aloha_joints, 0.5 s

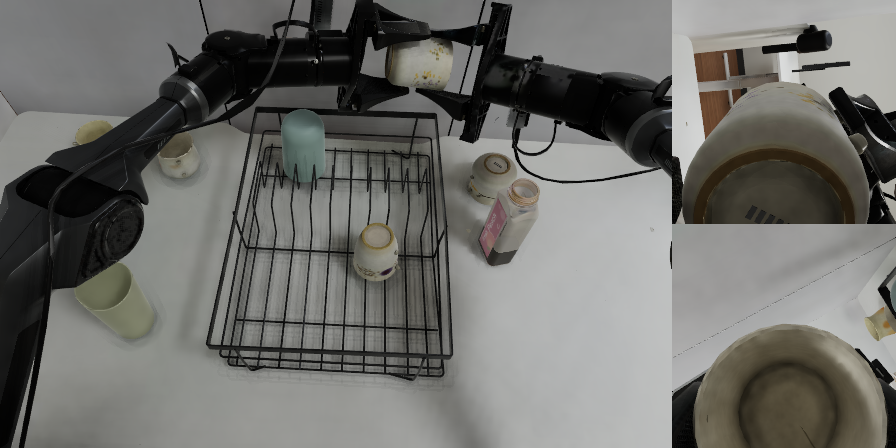R joints 0 122 -92 92 58 1, 531 -115 261, 48 86 -18, -46 7 -88, 63. L joints -20 143 -128 -90 56 14, 526 -83 268, 23 -97 -11, -9 -14 99, 87. Camera 2 -28 686, 55 4 -84, 7 -100 0
[-0.345, 2.488, -2.239, -1.575, 0.973, 0.252, 0.87, 0.002, 2.124, -1.613, 1.602, 1.015, 0.021, 0.63]

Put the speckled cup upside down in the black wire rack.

[-0.344, 2.490, -2.239, -1.570, 0.972, 0.252, 0.50, 0.002, 2.122, -1.613, 1.605, 1.015, 0.021, 0.55]
